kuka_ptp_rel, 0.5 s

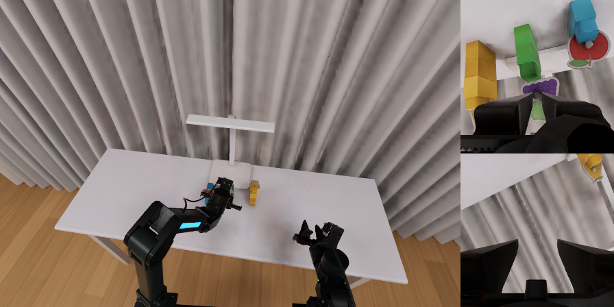R joints -2 21 8 -4 -2 24, 258 -249 230, 96 2 -29, 11 90 41, 48. L joints -31 105 46 23 -17 -2, 417 64 138, 80 -15 -58, 27 95 14, 10. Camera -80 12 983, 65 4 -76, 7 -100 1

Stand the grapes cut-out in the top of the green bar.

R: GRIP(47.9)
L: PTP_REL {A1 -3.72, A2 16.79, A3 2.48, A4 26.84, A5 -12.18, A6 -4.91}
L: GRIP(0.0)
